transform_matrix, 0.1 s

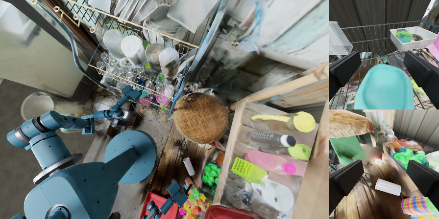R 379 -415 308, 93 1 -37, 2 -100 4, 72. L 538 451 299, 88 28 -39, 30 -95 -1, 72. Camera 495 24 1256, 9 12 -99, 80 -60 0
right matrix: 0.370 0.022 0.929 0.379 0.045 -0.999 0.006 -0.415 0.928 0.040 -0.371 0.308; gripper: 0.072
left matrix: 0.376 0.300 0.877 0.538 0.106 -0.954 0.281 0.451 0.921 -0.013 -0.390 0.299; gripper: 0.072

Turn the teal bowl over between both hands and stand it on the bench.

right matrix: 0.370 0.023 0.929 0.379 0.046 -0.999 0.006 -0.415 0.928 0.040 -0.371 0.308
left matrix: 0.328 0.191 0.925 0.525 0.058 -0.982 0.182 0.448 0.943 -0.006 -0.333 0.296
